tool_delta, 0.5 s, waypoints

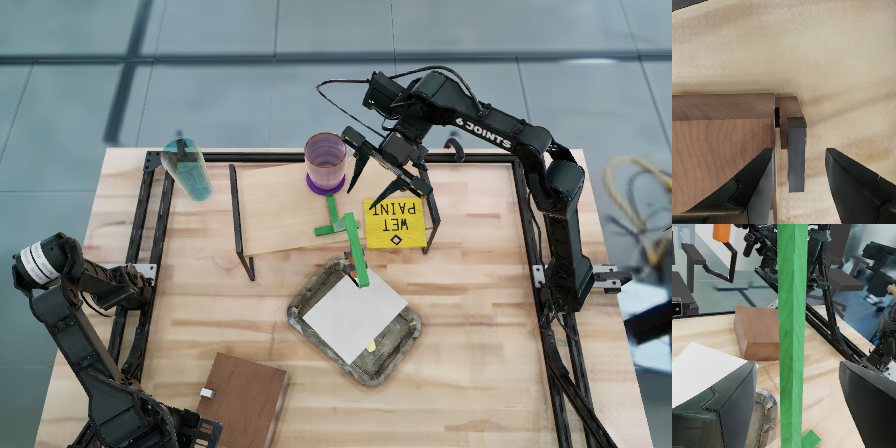R 38 776 419, -59 28 -75, -80 -28 53, 44. L -300 970 53, -1 100 1, -97 -1 25, 27. Camera 1072, -1 91 43, 100 1 0

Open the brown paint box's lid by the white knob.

R500500500501500501501 L500500486500500500501
